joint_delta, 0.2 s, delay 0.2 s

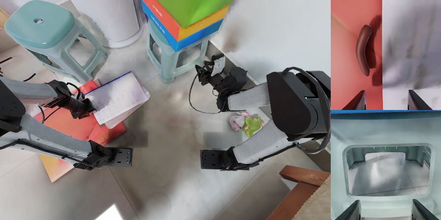R joints 4 112 31 69 -26 -5, 433 -157 204, 85 49 -19, 50 -86 -1, 47. L joints 38 114 48 -24 0 2, 221 429 38, 0 -1 -100, 59 -81 1, 40. Camera 65 15 683, 27 -1 -96, 3 -100 2

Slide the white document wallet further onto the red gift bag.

R500501502501501500501 L498511500505496498460
